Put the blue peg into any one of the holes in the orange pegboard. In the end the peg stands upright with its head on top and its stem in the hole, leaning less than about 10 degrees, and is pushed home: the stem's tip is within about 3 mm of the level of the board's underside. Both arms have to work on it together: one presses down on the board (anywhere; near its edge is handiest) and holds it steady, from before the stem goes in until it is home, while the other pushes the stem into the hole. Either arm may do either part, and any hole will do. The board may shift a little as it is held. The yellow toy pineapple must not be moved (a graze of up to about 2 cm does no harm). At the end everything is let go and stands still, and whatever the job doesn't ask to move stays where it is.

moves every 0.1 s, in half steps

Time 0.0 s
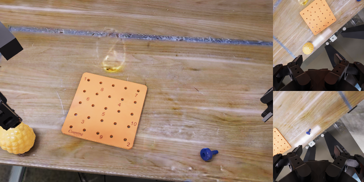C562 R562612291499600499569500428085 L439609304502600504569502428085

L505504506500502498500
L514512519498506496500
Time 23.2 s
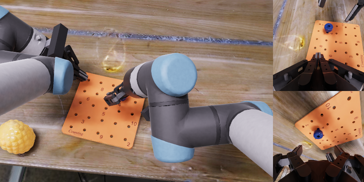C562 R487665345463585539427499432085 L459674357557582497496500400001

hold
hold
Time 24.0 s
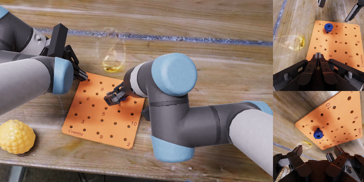C562 R487665345463585539427499432085 L459674357558582497496500400001

hold
hold
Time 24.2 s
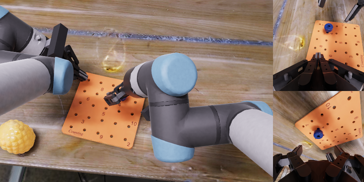C562 R487665345463585539427499432085 L459674357558582497496500400001

done
